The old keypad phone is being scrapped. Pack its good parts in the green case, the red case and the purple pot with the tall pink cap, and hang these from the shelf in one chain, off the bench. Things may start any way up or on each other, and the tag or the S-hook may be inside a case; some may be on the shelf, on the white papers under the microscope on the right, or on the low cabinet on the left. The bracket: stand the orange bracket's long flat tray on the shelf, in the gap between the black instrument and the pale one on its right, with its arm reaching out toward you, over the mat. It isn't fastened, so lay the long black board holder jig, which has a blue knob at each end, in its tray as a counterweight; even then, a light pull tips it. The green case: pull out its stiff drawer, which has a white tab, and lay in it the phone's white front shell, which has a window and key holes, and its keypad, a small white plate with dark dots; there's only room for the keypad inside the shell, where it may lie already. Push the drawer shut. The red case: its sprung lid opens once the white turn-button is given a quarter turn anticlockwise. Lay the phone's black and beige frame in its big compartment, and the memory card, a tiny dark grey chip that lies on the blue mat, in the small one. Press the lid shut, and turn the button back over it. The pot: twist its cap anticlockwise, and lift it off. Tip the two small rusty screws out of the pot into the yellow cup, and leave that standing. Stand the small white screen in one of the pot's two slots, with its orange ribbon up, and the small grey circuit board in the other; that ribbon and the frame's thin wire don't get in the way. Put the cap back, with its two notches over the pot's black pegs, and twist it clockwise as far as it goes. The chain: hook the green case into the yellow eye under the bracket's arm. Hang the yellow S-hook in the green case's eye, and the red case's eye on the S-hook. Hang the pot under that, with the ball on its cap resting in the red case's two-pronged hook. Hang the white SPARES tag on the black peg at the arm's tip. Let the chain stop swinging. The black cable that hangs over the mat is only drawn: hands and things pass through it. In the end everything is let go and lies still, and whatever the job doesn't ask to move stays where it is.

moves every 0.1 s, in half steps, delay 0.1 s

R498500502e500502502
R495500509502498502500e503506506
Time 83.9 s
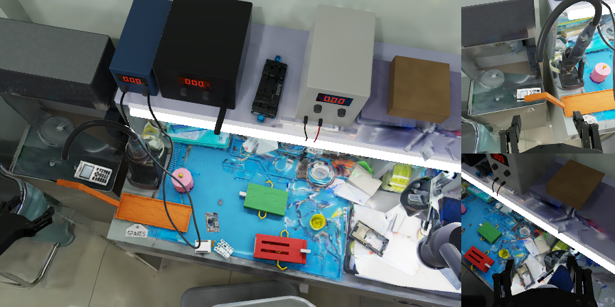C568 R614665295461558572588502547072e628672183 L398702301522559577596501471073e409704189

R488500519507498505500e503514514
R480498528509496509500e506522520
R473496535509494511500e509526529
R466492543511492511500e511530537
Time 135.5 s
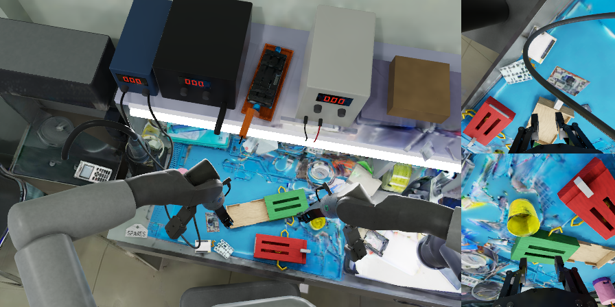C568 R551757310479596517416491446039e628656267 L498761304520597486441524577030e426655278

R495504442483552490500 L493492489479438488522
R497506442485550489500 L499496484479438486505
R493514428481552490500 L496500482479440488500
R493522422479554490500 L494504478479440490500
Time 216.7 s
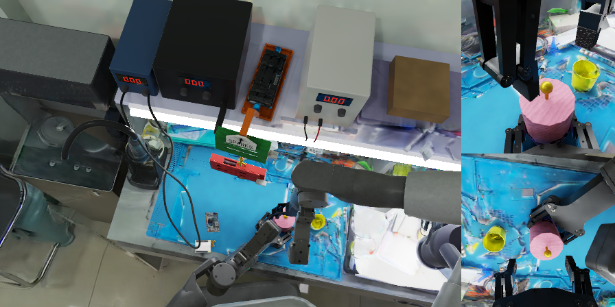C568 R539749305499600499400499506068e608645285 L540772306568538563568500427057e433724219

R492506501
hold
hold
hold
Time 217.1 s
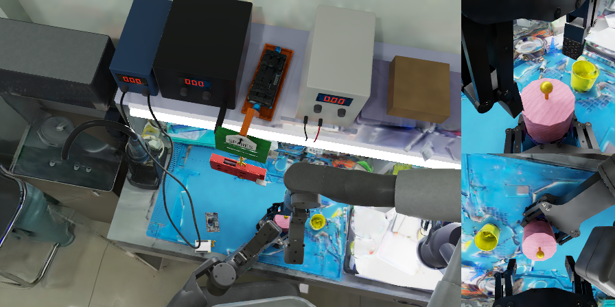C568 R537750306499600500400499504068e605646286 L540772306568538562568500426057e433724220

hold
R500516498 L500500500502500500507
R500534498
R502542498
R502544498
R502538498
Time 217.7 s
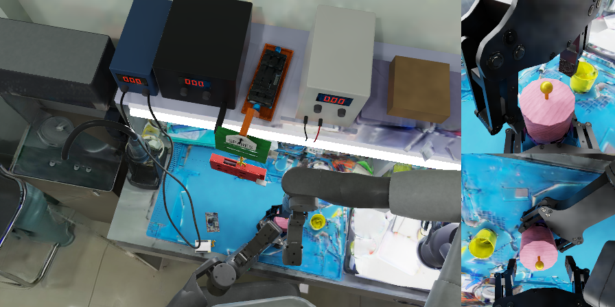C568 R537756305499600500400499504068e604648287 L541772306568538563567500426057e433724220

R502534498
R502520500498502500478
R502508500498502500478
R502502500500500500485
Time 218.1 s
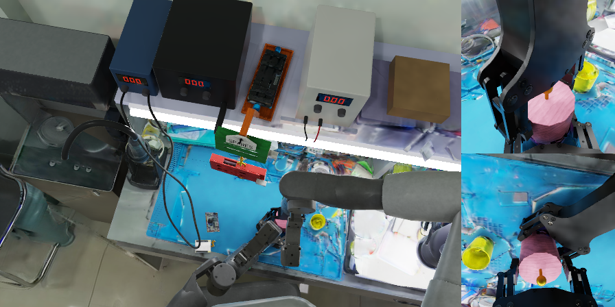C568 R537762305499600500400499505058e602651288 L540772307568538563568501426057e433724220

R500502500500500500491
R500500500500500500491
R500500500500500500491
R500500500500486500490
R500500500500472500490
R500500500500462500490
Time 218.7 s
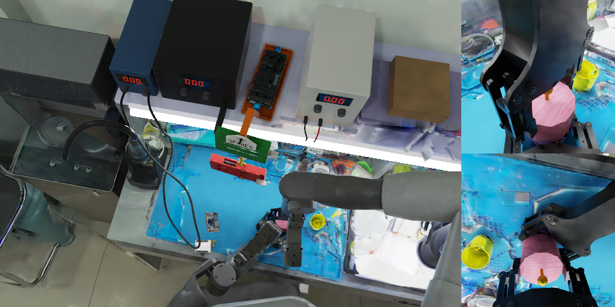C568 R537762305499600500400499498055e602651288 L540772306568538563568501426057e433724220

R500500502500456500490
R502500502500454500490
R502500502502454500490
R500498502502456500490
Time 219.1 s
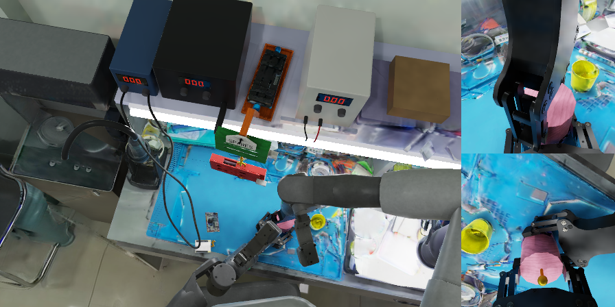C568 R537762305499600499406499465055e600650289 L540772306568538563568501426056e432724220

R500498500500454500490
R500500500500460500490
R500500502500468500490
R500498502500482500490
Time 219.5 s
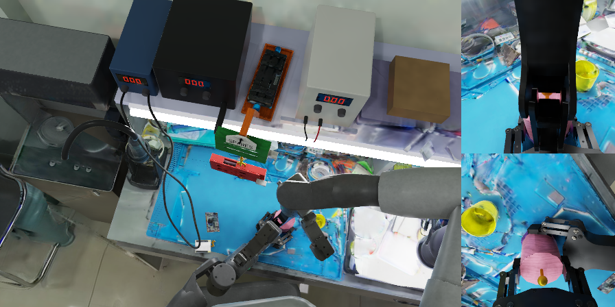C568 R537762305499600500421499439055e599649289 L540772306568538563568501426057e432724220

hold
hold
hold
R500496502500508500490
R500494502500518500490
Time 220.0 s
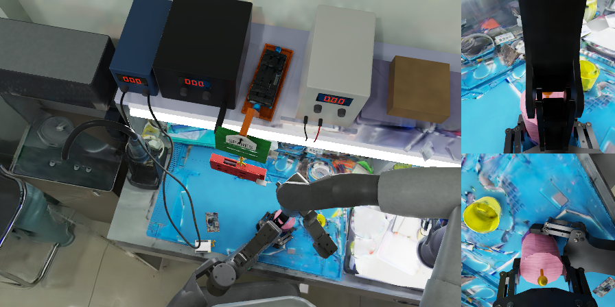C568 R537762305499600499423499436055e599648289 L540772306568538563568501426057e433724220

R500486502500512500490
R500476502
R500454504
R503438506502502500490
